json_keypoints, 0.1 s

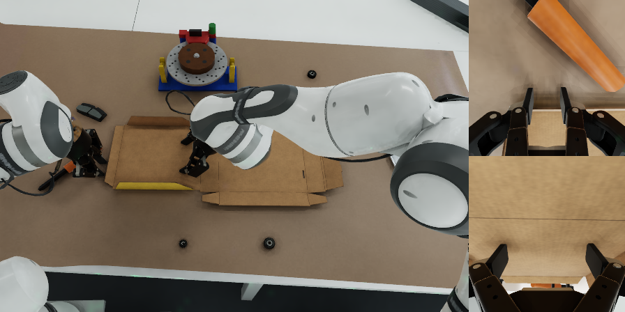R 439 140 8, -3 64 -77, -100 -6 -1, 87. L 390 354 17, 1 -18 -98, 100 3 0, 35. Camera -9 7 837, 49 -1 -87, 4 -100 4
{"right": {"points": [442.4, 63.2, 99.6, 492.1, 143.4, 8.2, 385.1, 136.7, 7.0]}, "left": {"points": [389.4, 375.0, 135.5, 417.6, 354.7, 17.4, 363.0, 352.9, 17.3]}}

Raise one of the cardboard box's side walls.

{"right": {"points": [439.1, 60.8, 82.9, 488.0, 140.0, -9.8, 381.2, 132.6, -10.6]}, "left": {"points": [389.1, 367.2, 136.6, 417.5, 347.3, 18.5, 362.7, 345.1, 18.4]}}
